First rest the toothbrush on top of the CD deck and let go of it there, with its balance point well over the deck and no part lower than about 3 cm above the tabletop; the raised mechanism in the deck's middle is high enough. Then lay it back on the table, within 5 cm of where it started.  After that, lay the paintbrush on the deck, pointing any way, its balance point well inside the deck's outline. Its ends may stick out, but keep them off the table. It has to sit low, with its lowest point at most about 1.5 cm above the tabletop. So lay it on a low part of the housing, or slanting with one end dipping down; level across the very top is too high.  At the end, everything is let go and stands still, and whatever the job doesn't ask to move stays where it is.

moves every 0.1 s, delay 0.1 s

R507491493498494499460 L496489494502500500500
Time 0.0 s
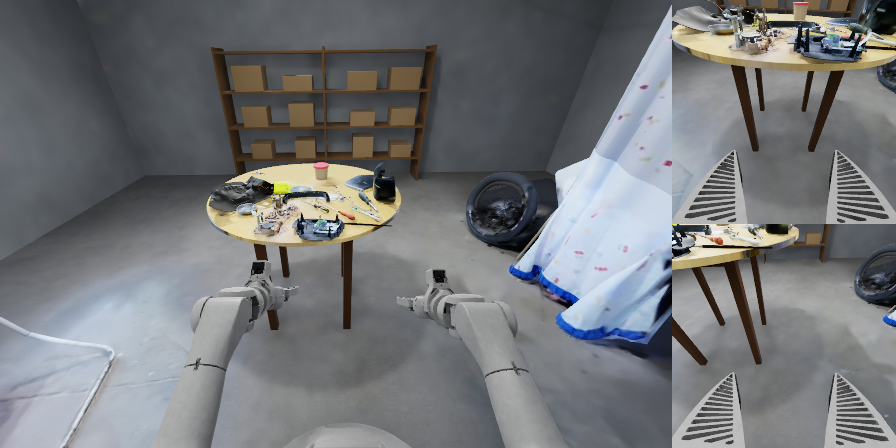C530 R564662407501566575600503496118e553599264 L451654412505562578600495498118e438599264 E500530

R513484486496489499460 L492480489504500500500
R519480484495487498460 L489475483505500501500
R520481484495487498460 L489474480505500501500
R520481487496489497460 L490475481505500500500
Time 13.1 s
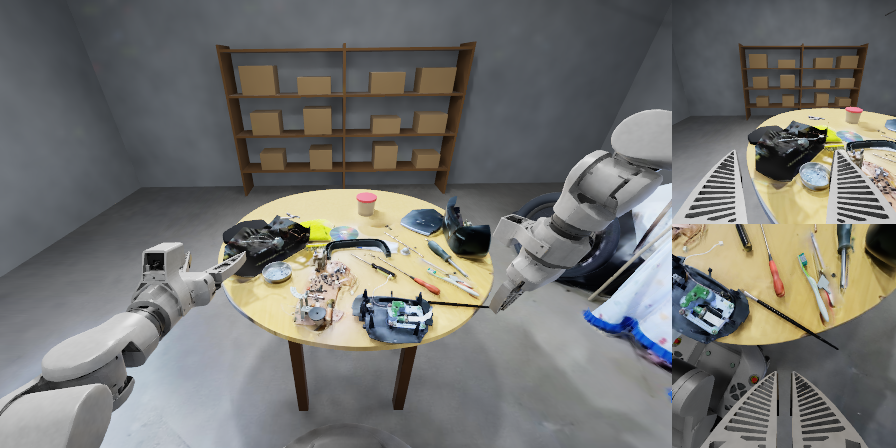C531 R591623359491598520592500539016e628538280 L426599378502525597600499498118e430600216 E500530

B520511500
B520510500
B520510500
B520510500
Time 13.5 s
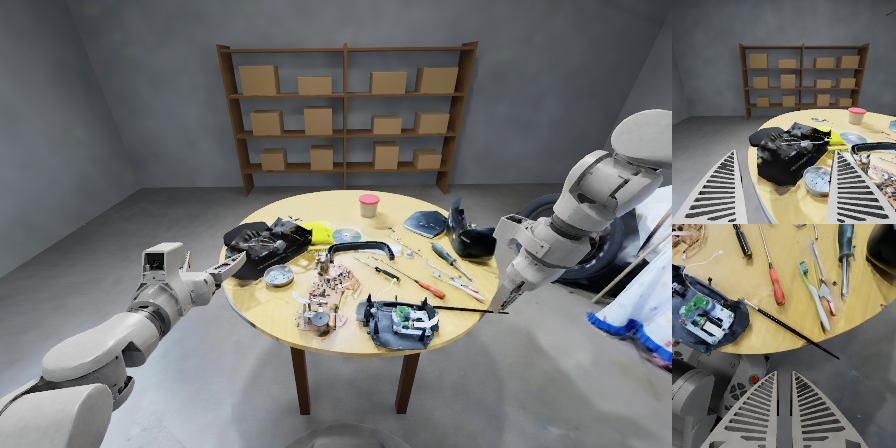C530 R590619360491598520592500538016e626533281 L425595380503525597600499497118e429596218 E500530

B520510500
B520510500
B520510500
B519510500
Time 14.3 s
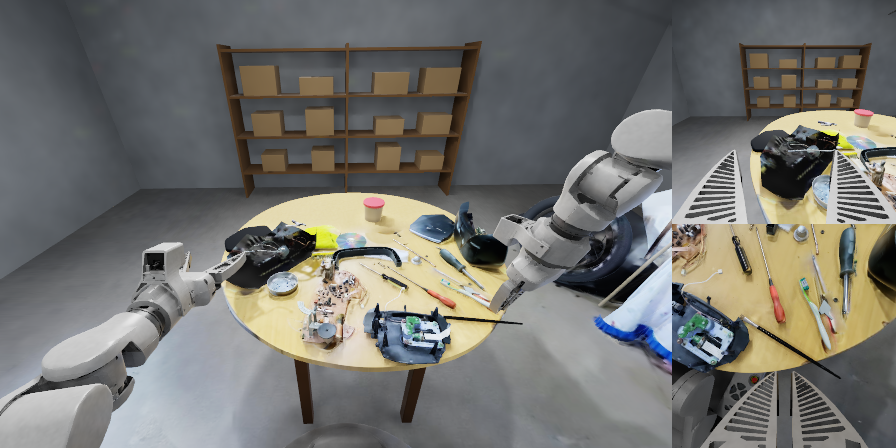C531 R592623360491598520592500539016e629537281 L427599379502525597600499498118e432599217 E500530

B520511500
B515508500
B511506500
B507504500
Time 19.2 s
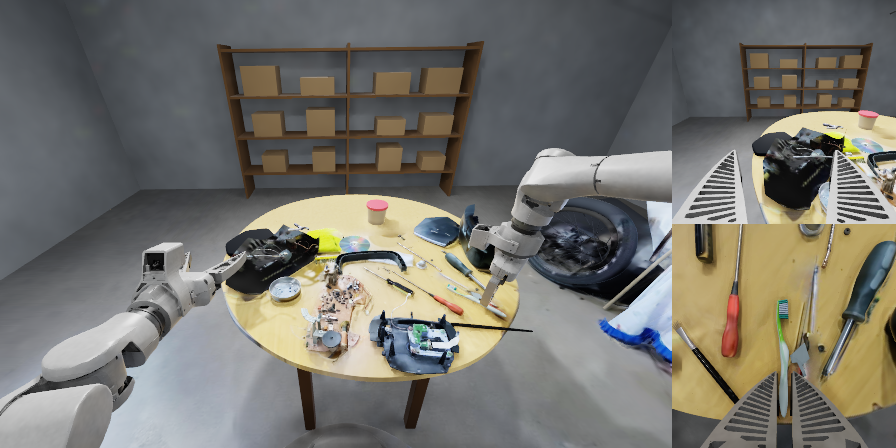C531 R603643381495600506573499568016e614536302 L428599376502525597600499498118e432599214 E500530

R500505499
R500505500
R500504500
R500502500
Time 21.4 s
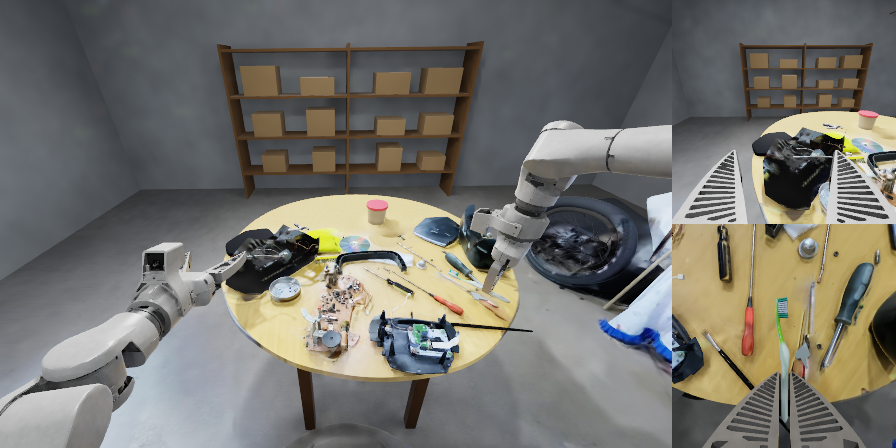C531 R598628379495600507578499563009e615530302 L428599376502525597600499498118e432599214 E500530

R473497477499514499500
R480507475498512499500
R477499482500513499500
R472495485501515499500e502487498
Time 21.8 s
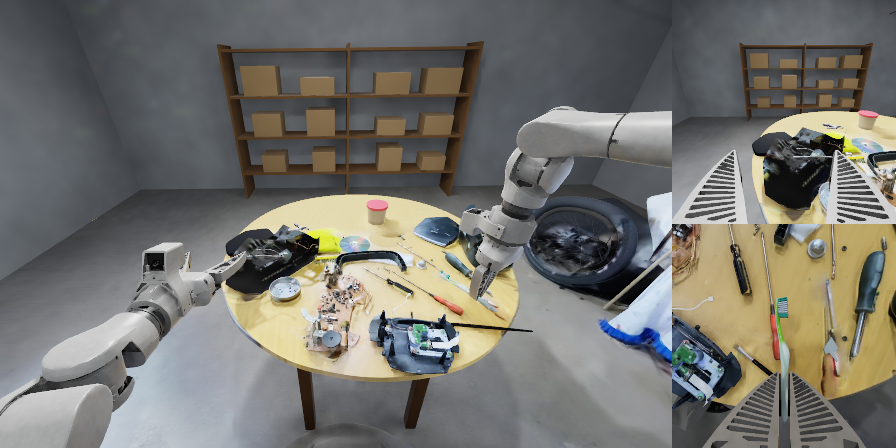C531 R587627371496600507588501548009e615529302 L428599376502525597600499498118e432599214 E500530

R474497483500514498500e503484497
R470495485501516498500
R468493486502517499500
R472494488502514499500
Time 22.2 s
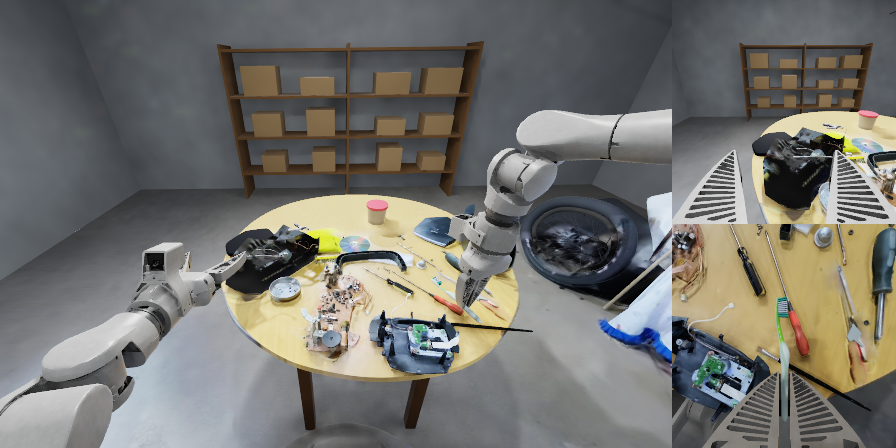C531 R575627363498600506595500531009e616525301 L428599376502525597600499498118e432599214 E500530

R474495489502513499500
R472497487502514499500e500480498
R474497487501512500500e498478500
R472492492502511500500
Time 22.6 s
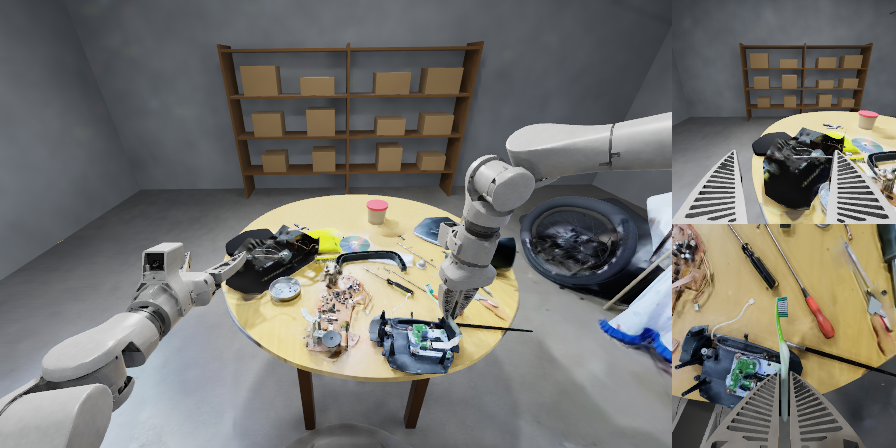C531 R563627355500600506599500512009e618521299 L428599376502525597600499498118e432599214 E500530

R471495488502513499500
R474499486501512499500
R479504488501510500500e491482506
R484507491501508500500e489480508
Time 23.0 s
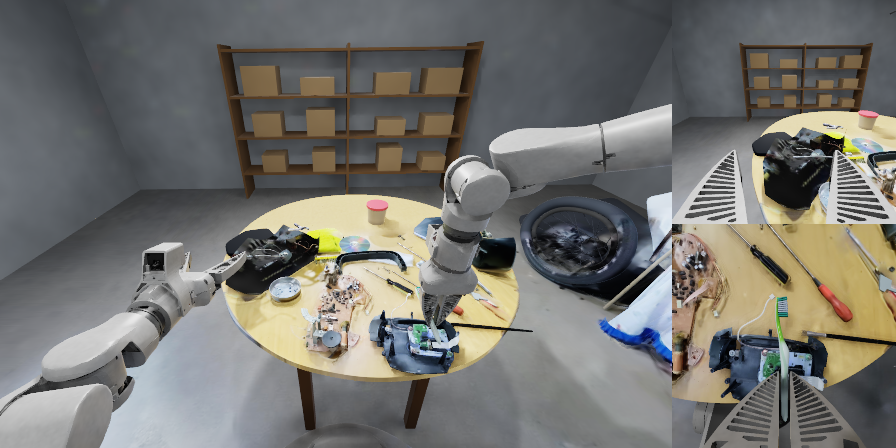C531 R552627350501600507600500495009e616517300 L428599376502525597600499498118e432599214 E500530

R485503498502506499500
R488504498501505499500
R494504497
R498506498e494490503
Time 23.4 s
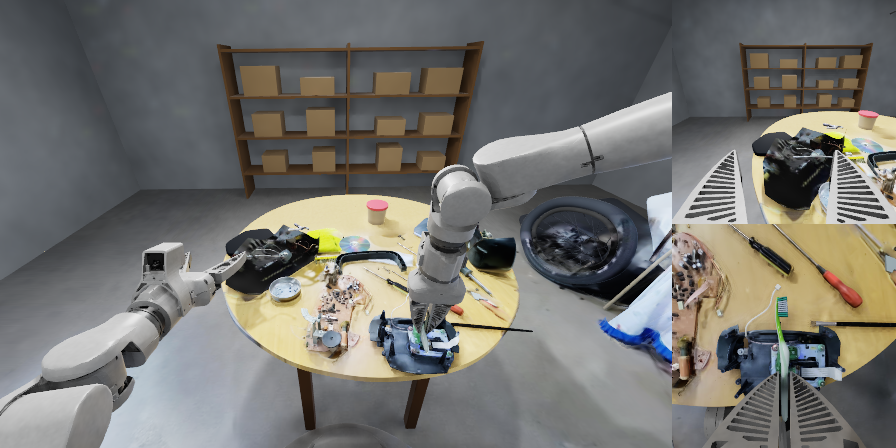C531 R547629348502600508599499486009e613512303 L428599376502525597600499498118e432599214 E500530

R500507500e494489503
R500505504
R500504504
R501505503
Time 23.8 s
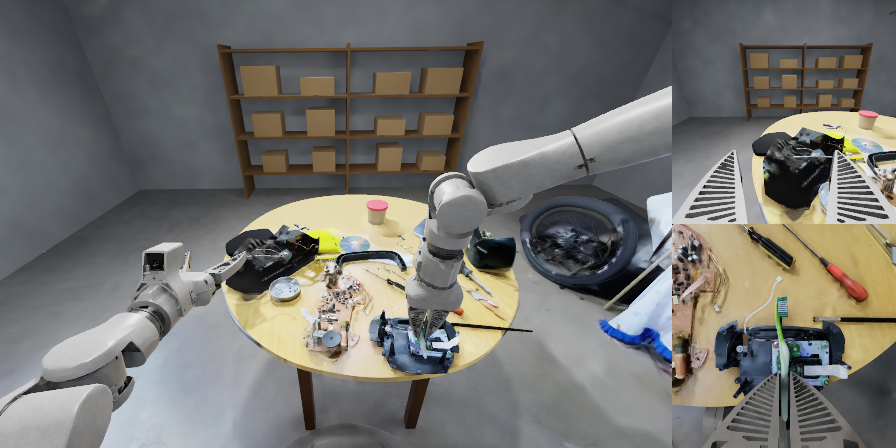C531 R546631347502600507599499486009e611510304 L428599376502525597600499498118e432599214 E500530

R501505502
R502505502e497494501
R502506503e496494502
R501503505
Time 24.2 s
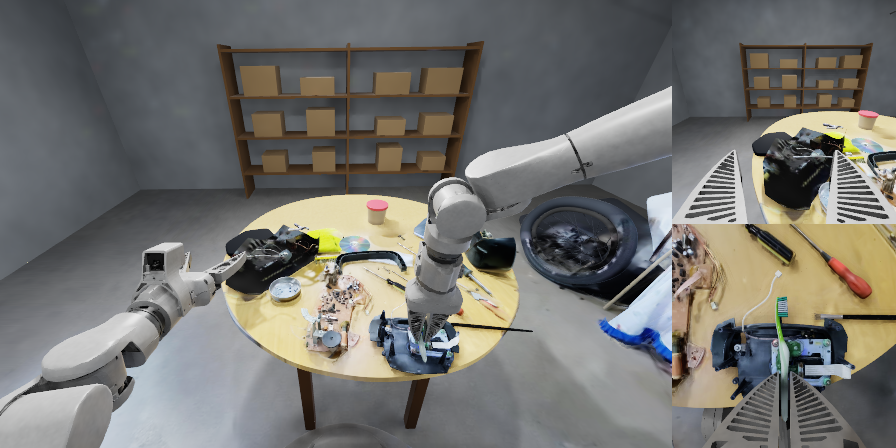C531 R546634346502600507599499486009e610510305 L428599376502525597600499498118e432599214 E500530

R501501504
R501501503
R501501503
R502501503
R502500503
R502500503
R502500502
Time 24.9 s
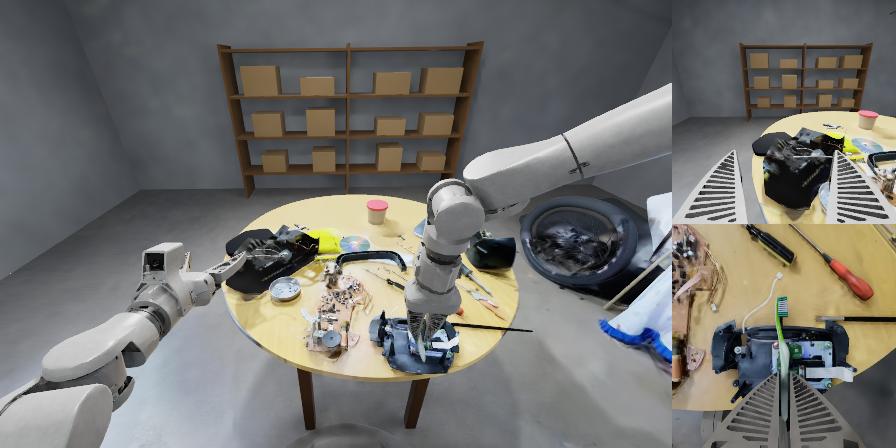C531 R546634347502600507599499486009e610509305 L428599376502525597600499498118e432599214 E500530

R501500502
R501500502
R501500502
R501500502
R501500502
R501500502
R501500502
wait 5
R501500500500500500521
R501500500500500500521
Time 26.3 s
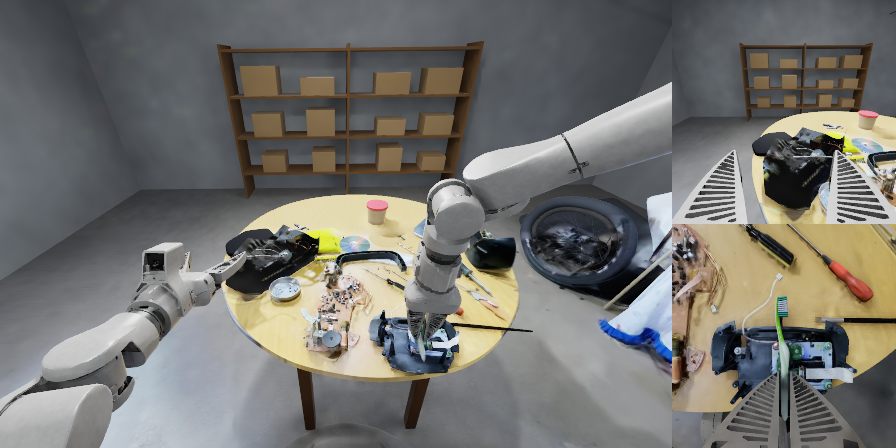C531 R546634347502600507599499486013e609509305 L428599376502525597600499498118e432599214 E500530

R500499500500500500514
hold
hold
hold
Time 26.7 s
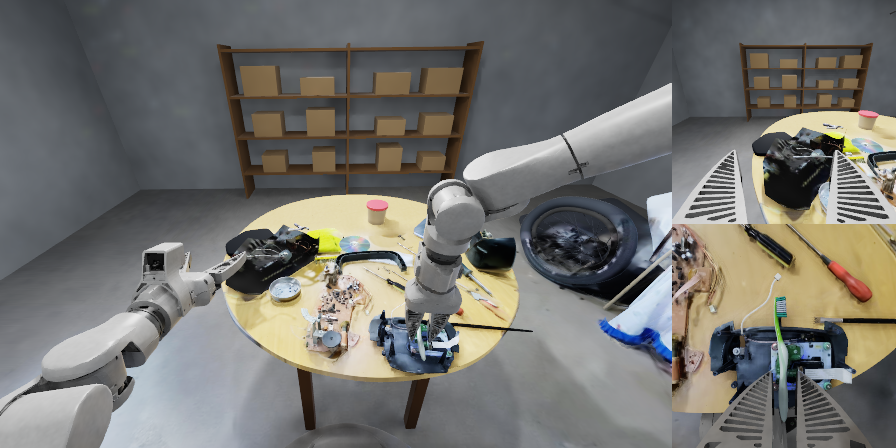C531 R546635347502600508599499486029e610509305 L428599376502525597600499498118e432599214 E500530

hold
R499492500
R500484500
R499481498
R498482498
R498489498
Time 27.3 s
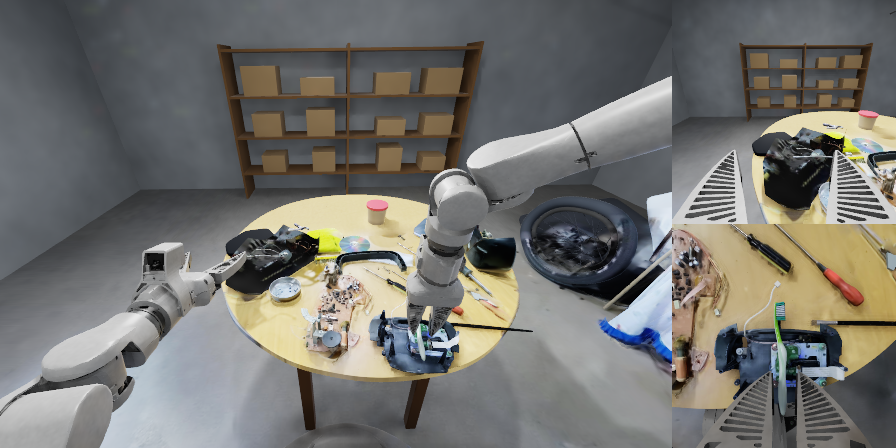C531 R547629348503600508599499486029e610507304 L428599376502525597600499498118e432599214 E500530

R499495499
R499499497
R499499497
R499499498
R499499498
hold
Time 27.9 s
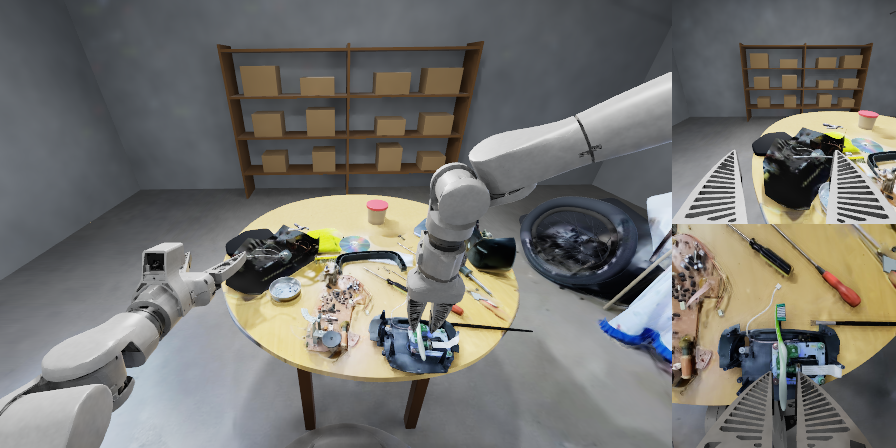C531 R547628348502600508599499486029e610506304 L428599376502525597600499498118e432599214 E500530

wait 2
R499505500500499501500
R499510501
R499512501500498500500
R501509500
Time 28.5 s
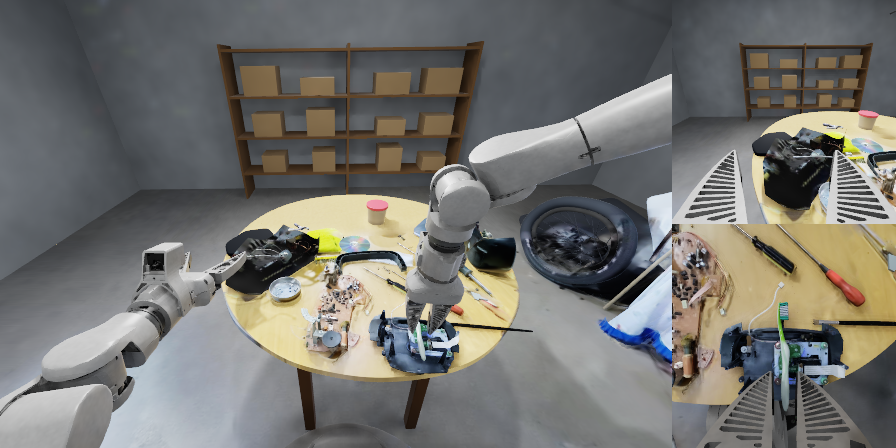C531 R546629348501600508599500487029e610507304 L428599376502525597600499498118e432599214 E500530

R501508500
R501509501
R501509500
R501509500e497499502
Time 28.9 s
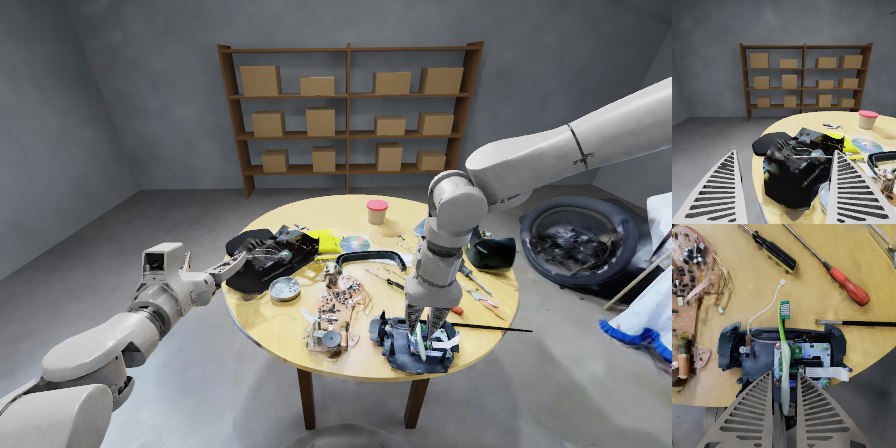C531 R546631348501600508599500488029e610508305 L428599376502525597600499498118e432599214 E500530

R501507501e497498501
R501506502
R501506503
R502506502
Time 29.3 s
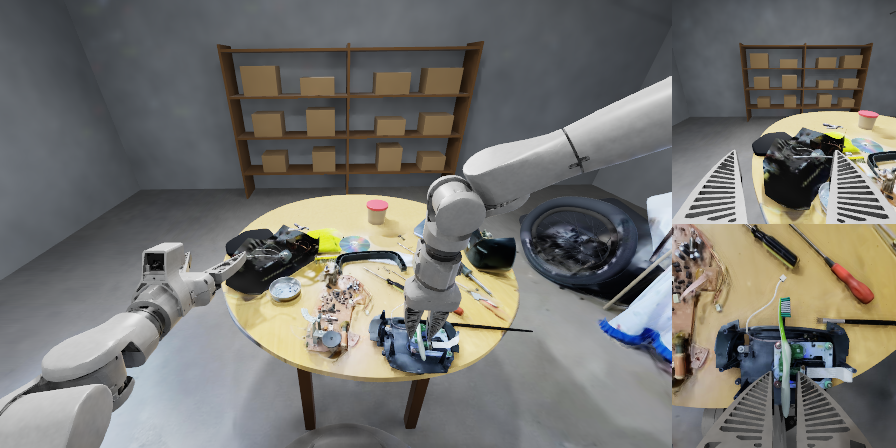C531 R546633347501600507599499488029e609508305 L428599376502525597600499498118e432599214 E500530

R502505501
R502503501
R501503501
R501503501
R501503501
R502502501
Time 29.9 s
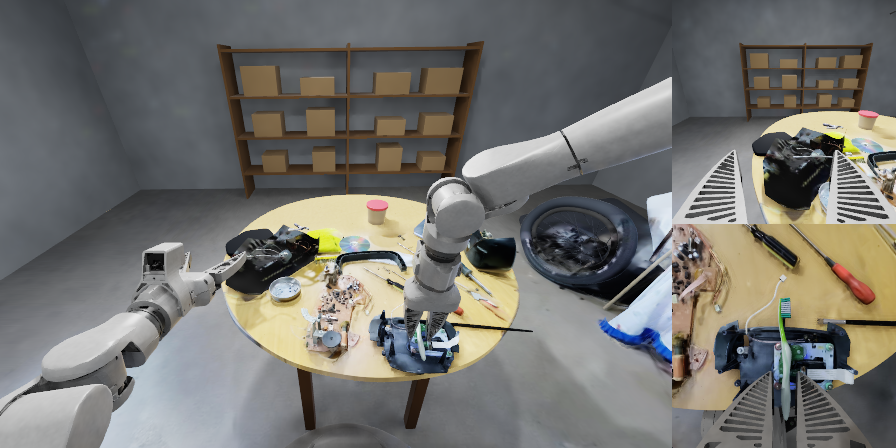C531 R546634348502600507599499488029e609508306 L428599376502525597600499498118e432599214 E500530

hold
hold
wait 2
R500500500500500500495
R500500500500500500495
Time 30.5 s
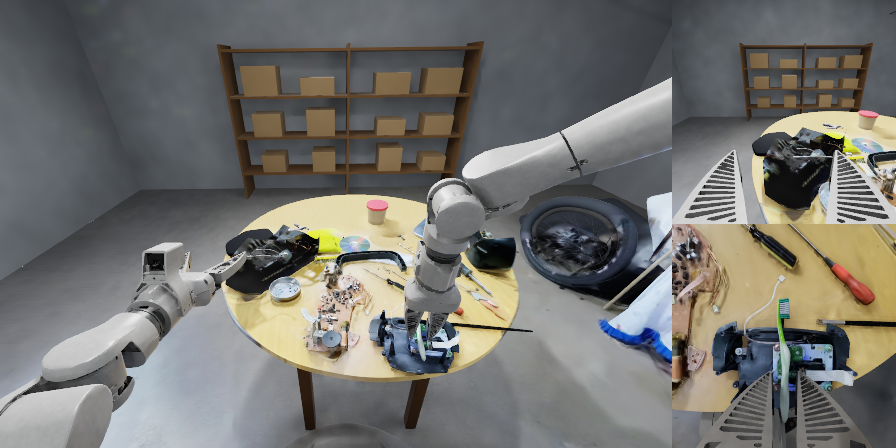C531 R546634348502600508599499488028e609508306 L428599376502525597600499498118e432599214 E500530

R500500500500500500492
R500500500500500500492
R500500500500500500492
R500500500500500500492
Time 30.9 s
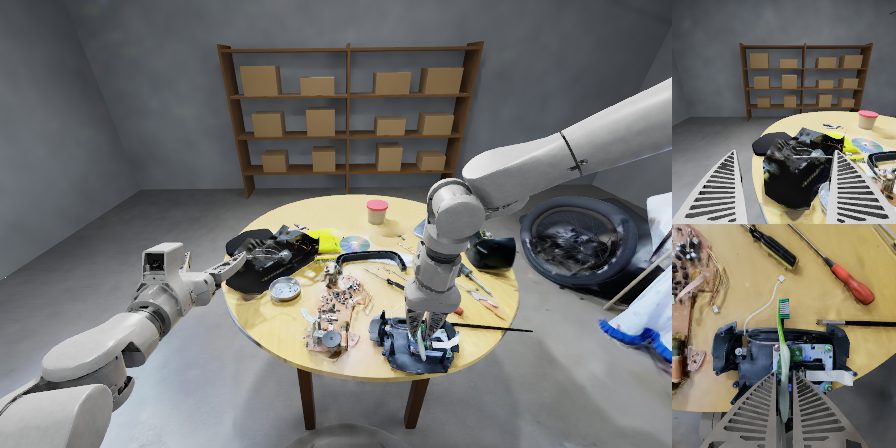C531 R546634348502600508599499488016e609508306 L428599376502525597600499498118e432599214 E500530

R500500500500500500494
R500500499500500500495
R500500499500500500495
R500500500500500500495
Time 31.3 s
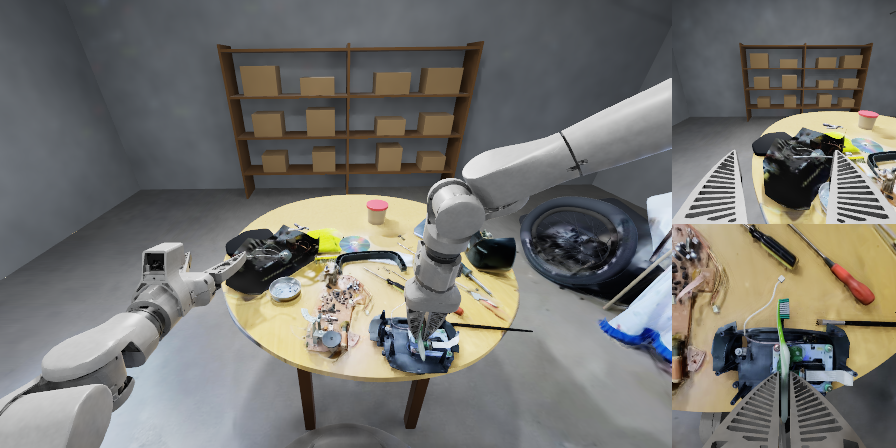C531 R546634348502600508599499488009e609508306 L428599376502525597600499498118e432599214 E500530

R500500500500500500495
R500491500500500501506
R500483500
R511476507500494500500
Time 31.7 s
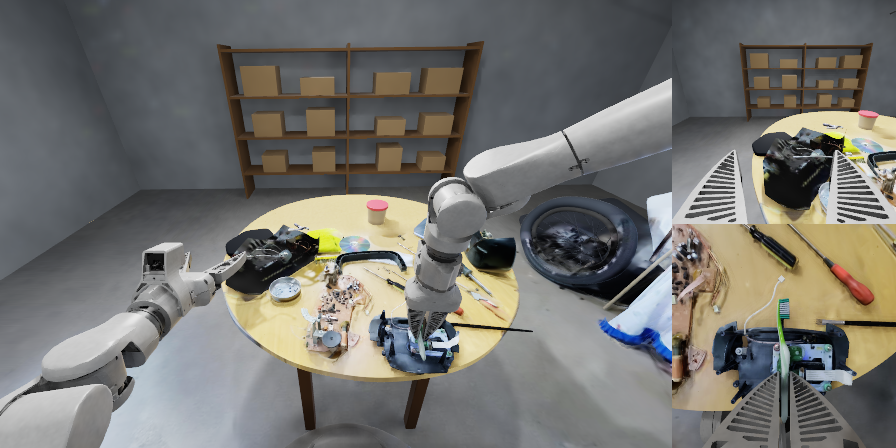C531 R546633348501600508599500488009e609508305 L428599376502525597600499498118e432599214 E500530

R522475513500489500500
R530483520501487500500
R531492521501487500500
R527497516500489500500
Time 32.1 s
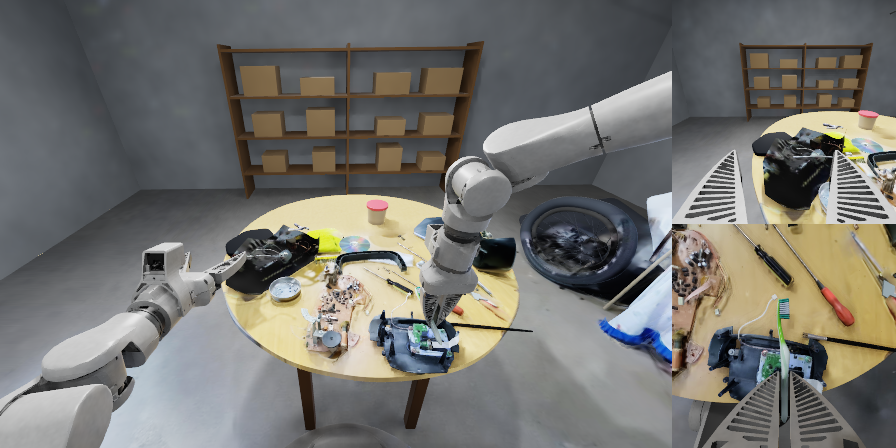C531 R555626353500600508600500503009e612506302 L428599376502525597600499498118e432599214 E500530

R528498515500488500500
R530499516500487500500
R526499514499489500500
R526499514499489500500
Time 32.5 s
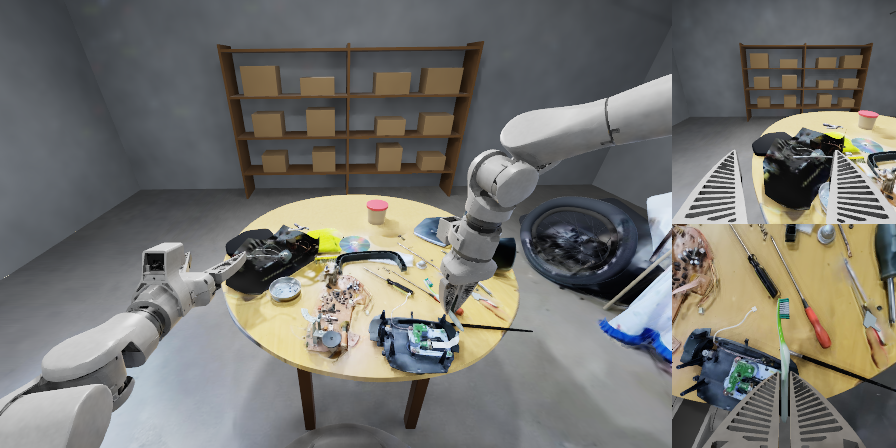C531 R567626360499600509598499521009e614508301 L428599376502525597600499498118e432599214 E500530

R529499516499487501500
R526500513499489501500
R527501511499489500500
R529501514500487500500
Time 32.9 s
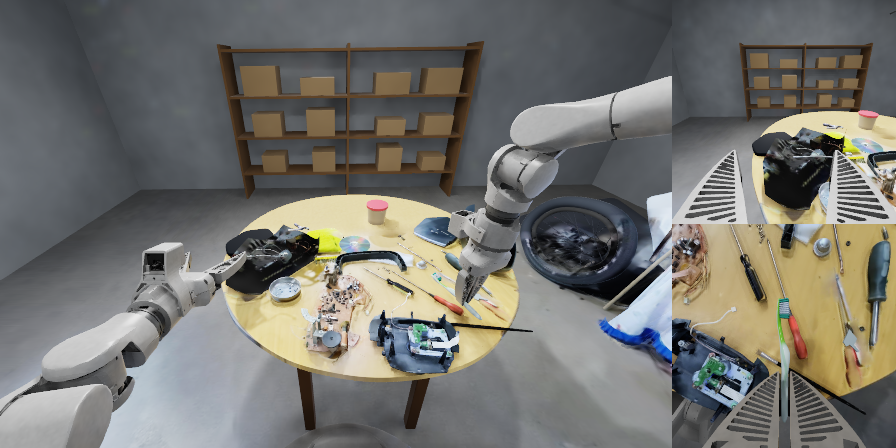C531 R578625367498600508592499538009e614511301 L428599376502525597600499498118e432599214 E500530

R525500512499489500500
R524500513499489501500e498497502
R527499517500487501500
R524495519501489500500
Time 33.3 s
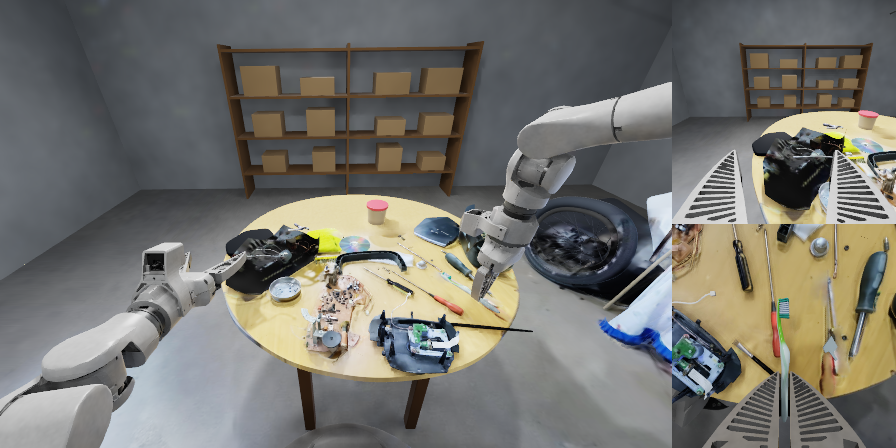C531 R590627371496600506584500554009e614513302 L428599376502525597600499498118e432599214 E500530

R520505518501490500500
R521516518501489500500
R518519513500491501500
R508521506500496501500
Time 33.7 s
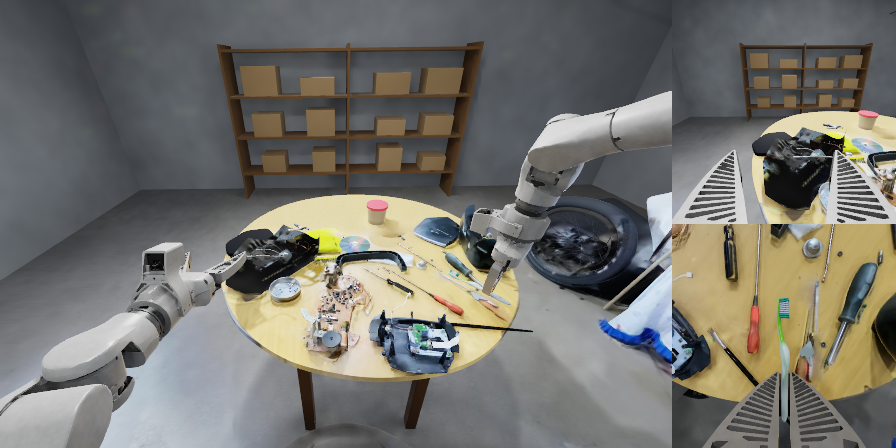C531 R600630378495600506575499566009e613514303 L428599376502525597600499498118e432599214 E500530

R501522502
R499521501
R497516502
R497510502
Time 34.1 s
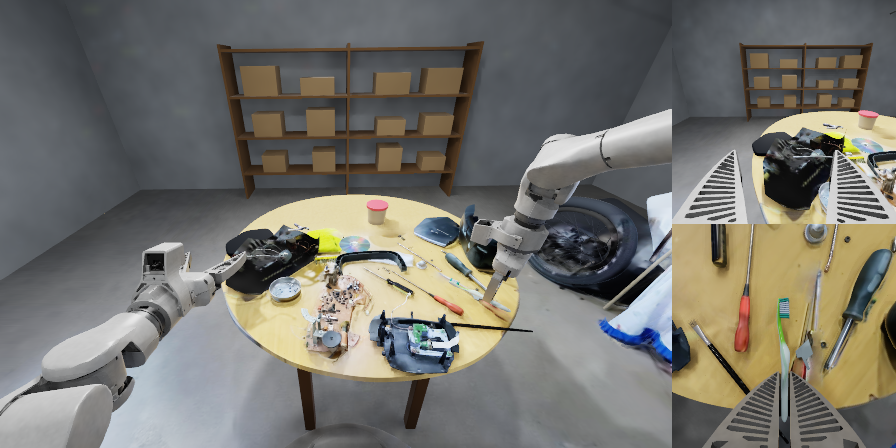C531 R602638379495600506573499568009e613519304 L428599376502525597600499498118e432599214 E500530

R497507502
R496507503
R496507502
R497505502
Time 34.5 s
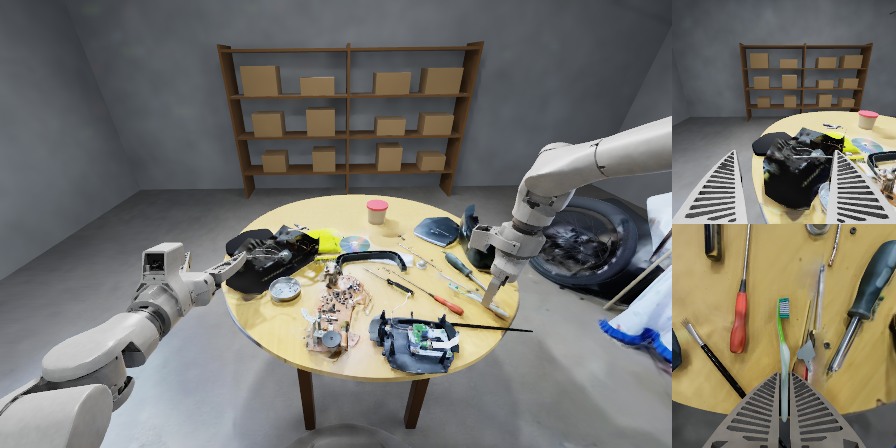C531 R602642379495600506573500568009e612521304 L428599376502525597600499498118e432599214 E500530

R497504502
R496502503
R496502503
R496503503
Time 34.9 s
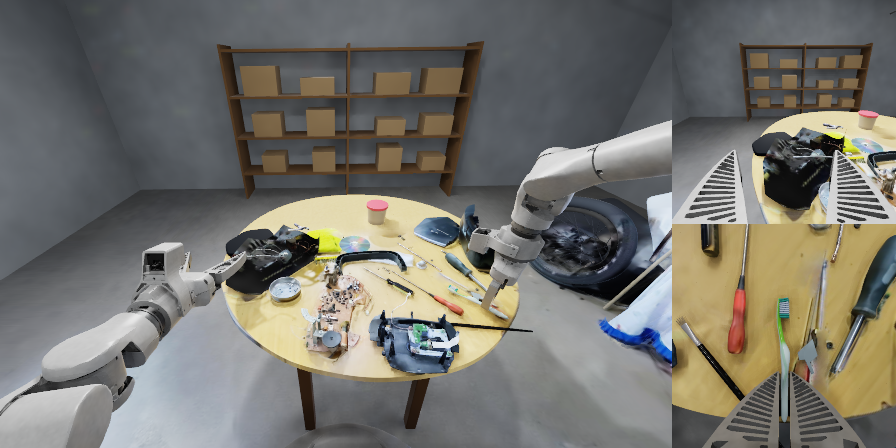C531 R602644379495600506573500568009e612522305 L428599376502525597600499498118e432599214 E500530

R497504503
R497502503
R496500503
R496499502
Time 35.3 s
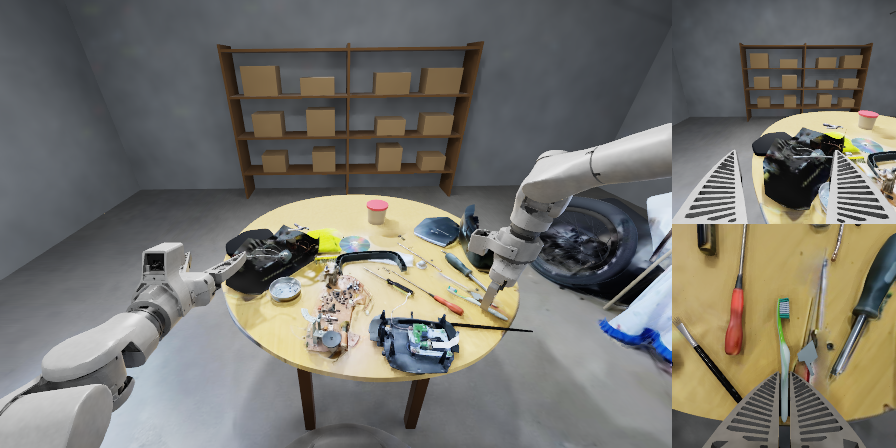C531 R602645379495600506573499568009e612523305 L428599376502525597600499498118e432599214 E500530

R496499502
R497499502e501505499
R497499502e501505499
R502502497
hold
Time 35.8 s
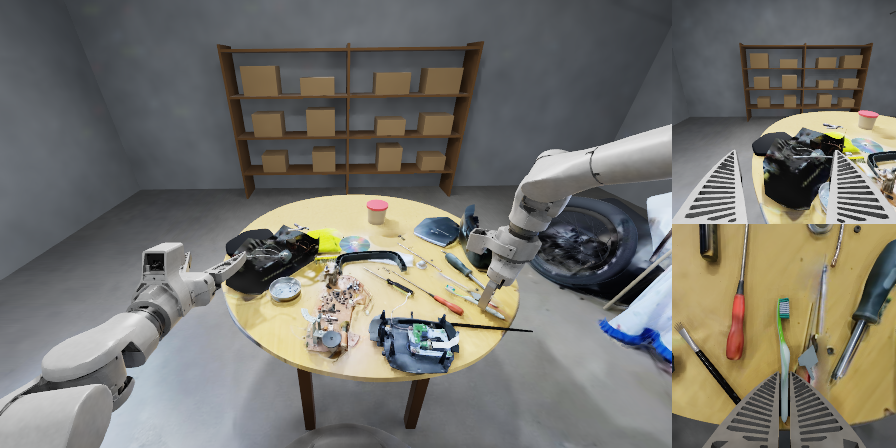C531 R601645380494600507573500568009e612524305 L428599376502525597600499498118e432599214 E500530

hold
hold
R500500500500500500514
R500499500500500500508
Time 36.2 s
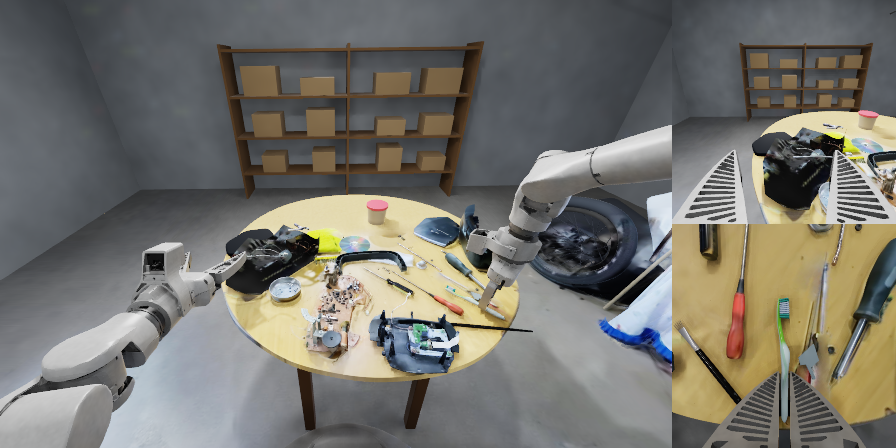C531 R601645379494600506573500568011e612524305 L428599376502525597600499498118e432599214 E500530

hold
hold
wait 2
R500492500
R500484500
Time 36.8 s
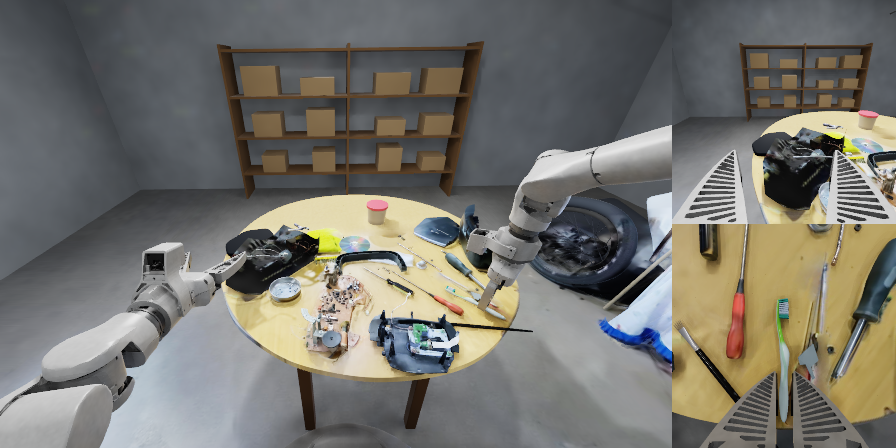C531 R601645379494600506573500568018e613523304 L428599376502525597600499498118e432599214 E500530

R495479498501494500500
R491480493501489499500
R484486491501485500500
R482492490501482501500
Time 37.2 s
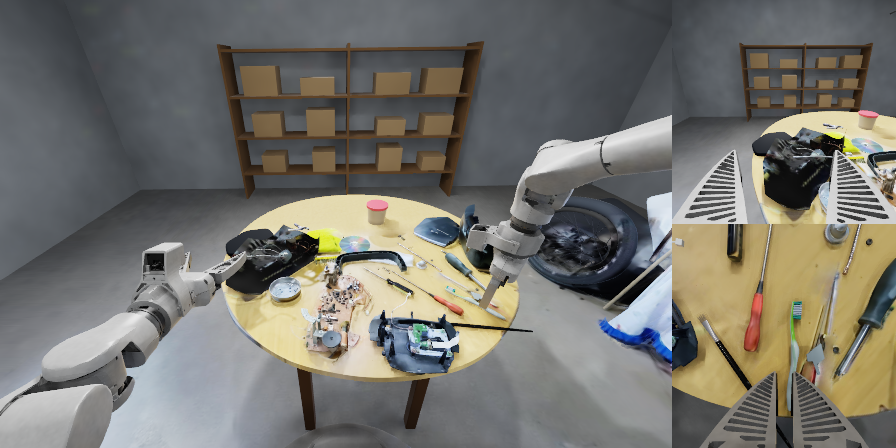C531 R599639376495600505566499575018e614519302 L428599376502525597600499498118e432599214 E500530

R481496489501482501500
R480497489501482501500
R481497488500482500500
R483497488500483500500
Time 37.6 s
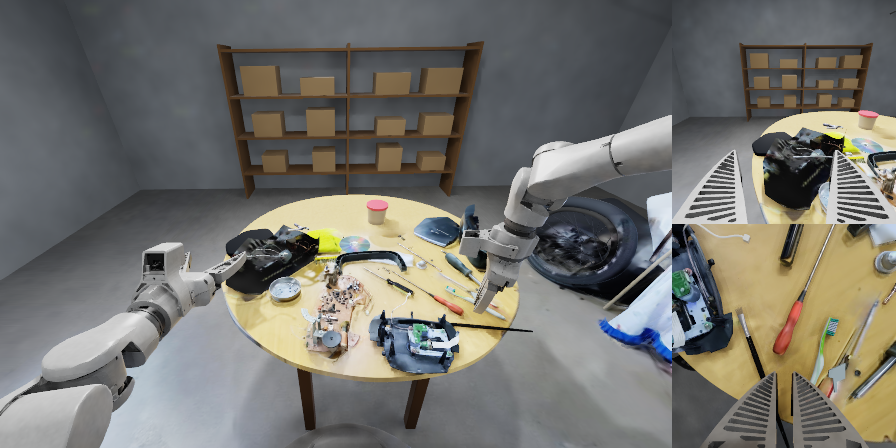C531 R592638372493600504545500589018e616516300 L428599376502525597600499498118e432599214 E500530

R488497494501489500500e504499495
R489497495501491501500e504501496
R491499493500492501500
R491500492499492500500
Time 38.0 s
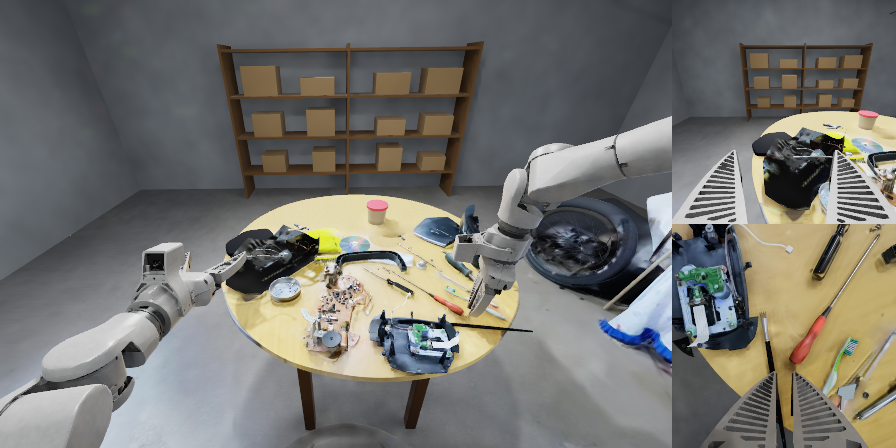C531 R587638369493600503530499596018e617515298 L428599376502525597600499498118e432599214 E500530

R493498496500493500500
R495498498501495500500
R496498498501496500500
R496498499500496500500
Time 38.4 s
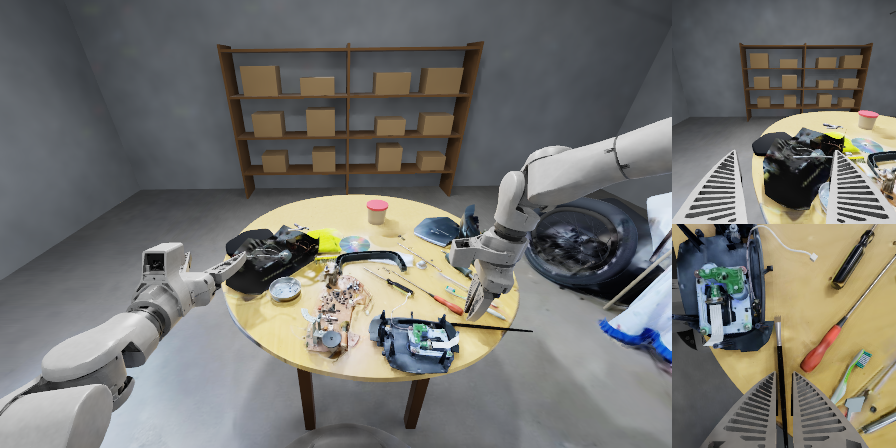C531 R585638366493600502522500598018e617514298 L428599376502525597600499498118e432599214 E500530

R496498499500496500500
R496498498500496500500
R497498498501496500500
R498498500
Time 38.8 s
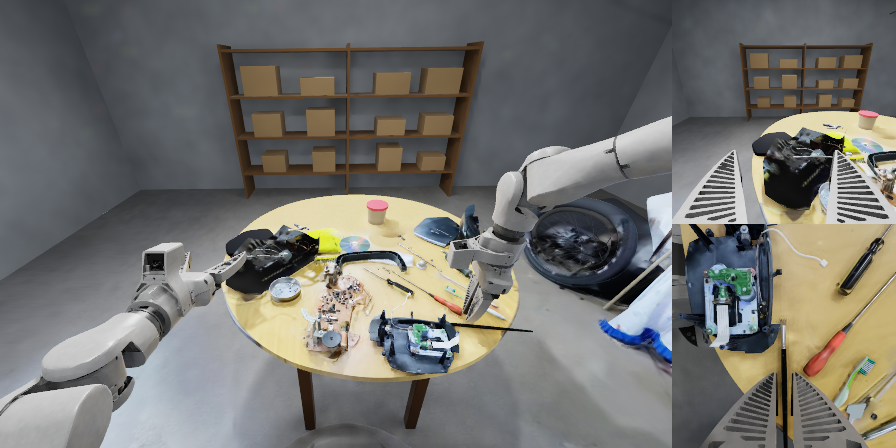C531 R584638365492600501517500599018e617513298 L428599376502525597600499498118e432599214 E500530

R499498501
R500499502
R501499502
R501499502
R500499502
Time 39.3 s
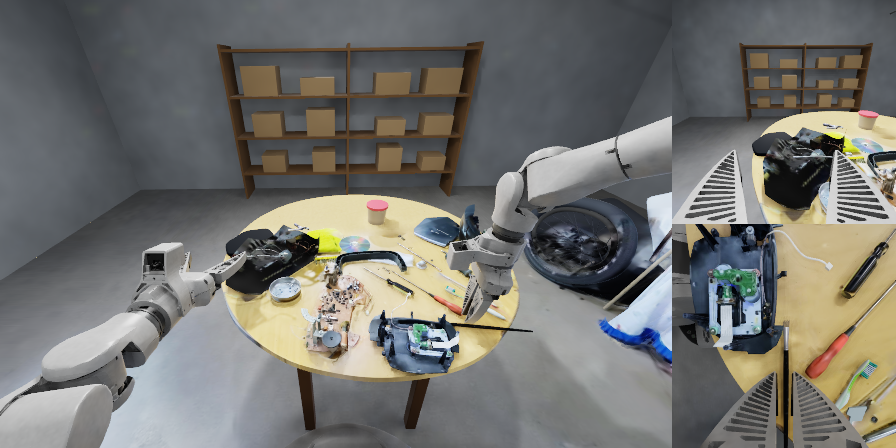C531 R583638365492600502515499599018e618513298 L428599376502525597600499498118e432599214 E500530

hold
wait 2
R501506500
R502511500
R502514498
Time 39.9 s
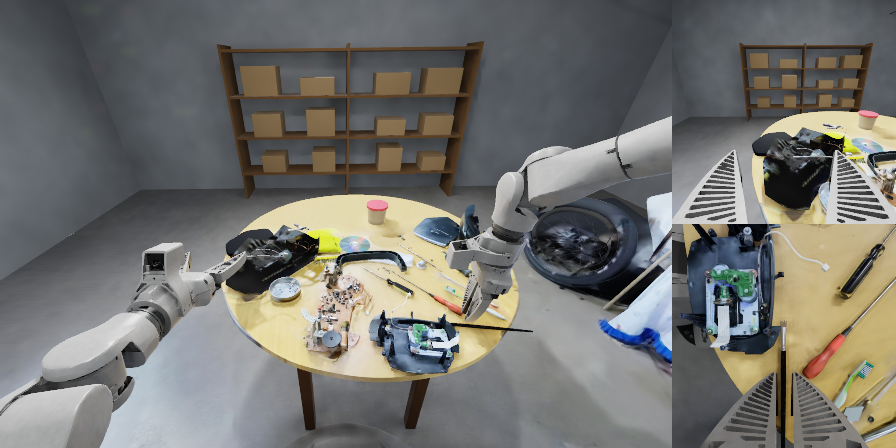C531 R583638366492600503515498599018e618513298 L428599376502525597600499498118e432599214 E500530

R501510498
R500508498
R500508499
R499508499
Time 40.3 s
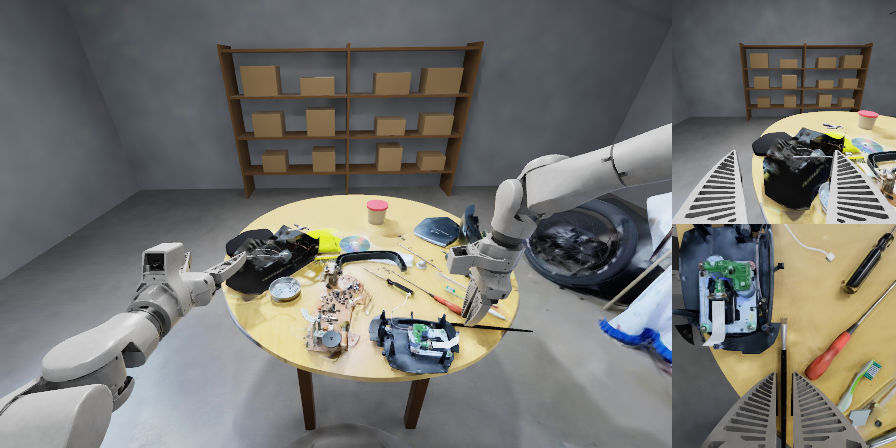C531 R584642366492600502515499599018e617515298 L428599376502525597600499498118e432599214 E500530

R499507499
R498506500
R498506500
R498506500
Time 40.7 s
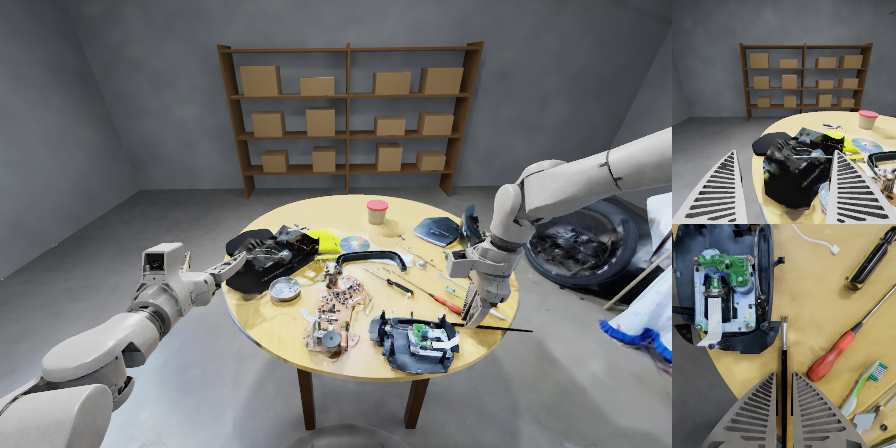C531 R584644366493600502515499599018e617516299 L428599376502525597600499498118e432599214 E500530

R499505499
R498503499
R498502500
R499502500
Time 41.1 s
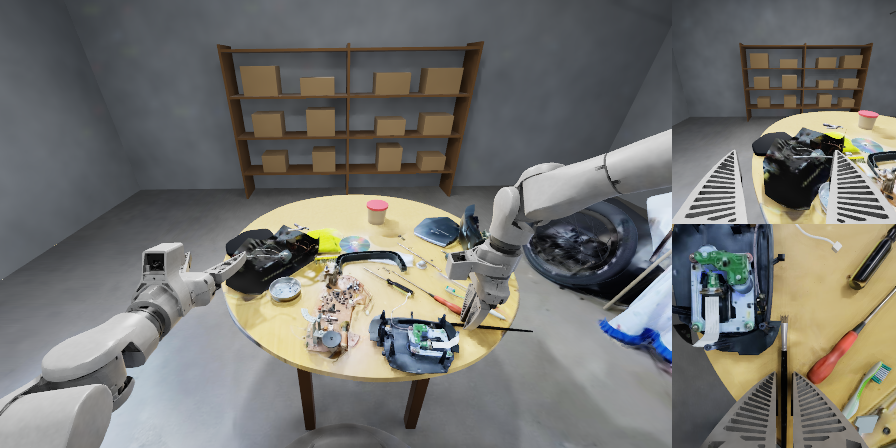C531 R584645366493600502515499599018e617517299 L428599376502525597600499498118e432599214 E500530

R499501500
R498501499
hold
hold
hold
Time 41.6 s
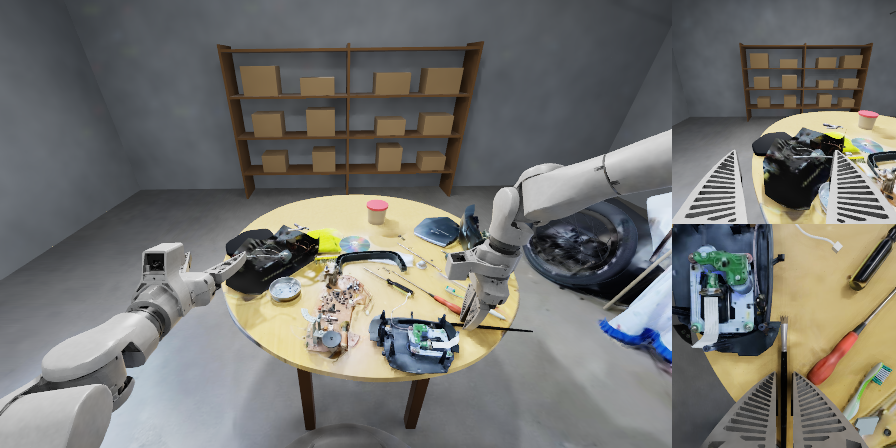C531 R584645366492600502515499599018e617517299 L428599376502525597600499498118e432599214 E500530

hold
R500500500499501500495
R500500500499501500495
R500500498499501500493
R500500498500501501495
R500500499500500501495
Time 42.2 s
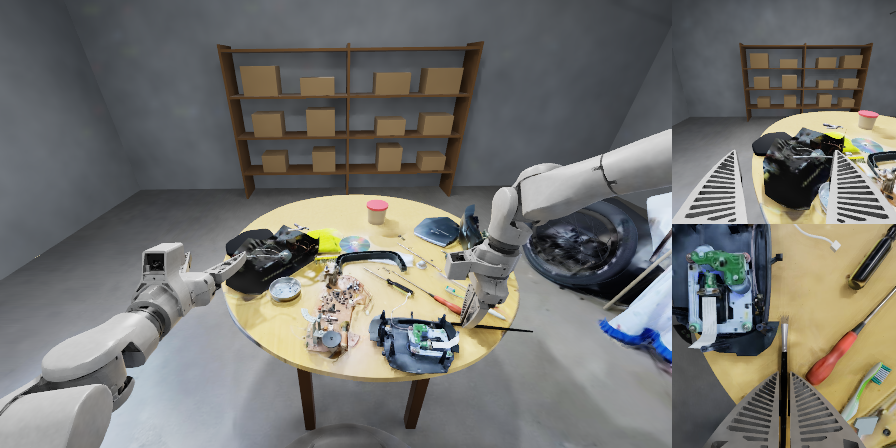C531 R584646366493600502515499599009e617517300 L428599376502525597600499498118e432599214 E500530

R500499500500500500495
R500499500500500500495
R501500500500500500495
R501500500500500500506
R501490503
R501481505
